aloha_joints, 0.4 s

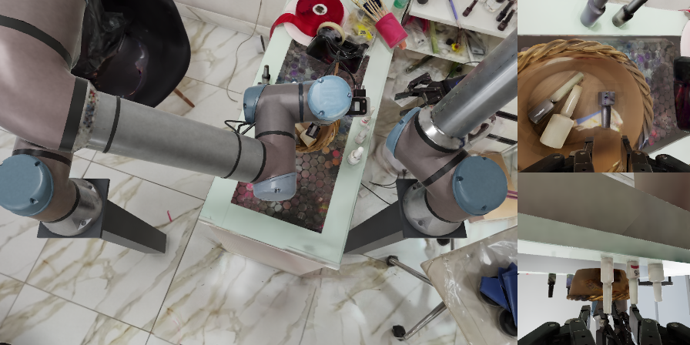R joints 38 -73 134 -76 -63 -172, 271 -405 84, -16 96 -22, -99 -17 1, 45. L joints -1 -63 97 -133 -67 31, 227 -181 105, 39 -15 -91, 79 -46 41, 31. Camera -206 -8 897, 33 -1 -95, 0 -100 1
[-0.015, -1.096, 1.701, -2.326, -1.169, 0.538, 0.35, 0.667, -1.273, 2.340, -1.327, -1.093, -2.996, 0.52]

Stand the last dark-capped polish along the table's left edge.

[0.034, -1.005, 1.743, -2.479, -1.167, 0.583, 0.23, 0.667, -1.273, 2.340, -1.327, -1.093, -2.996, 0.52]
